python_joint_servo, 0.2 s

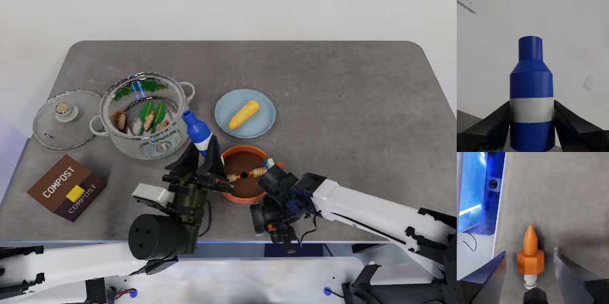R joints 45 85 45 -42 -8 -53, 165 -111 23, -4 18 -98, 99 14 -2, 42. L joints -70 80 31 81 -51 -6, 249 43 313, 93 -23 29, -36 -77 52, 38. Camera -3 3 739, 47 0 -88, -2 -100 0
right.servo_j([0.785, 1.488, 0.793, -0.738, -0.136, -0.922])
right.gripper.move(0.042)
left.servo_j([-1.222, 1.389, 0.542, 1.413, -0.897, -0.113])
left.gripper.move(0.038)

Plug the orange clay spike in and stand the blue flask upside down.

right.servo_j([0.793, 1.506, 0.775, -0.697, -0.131, -0.906])
left.gripper.move(0.000)
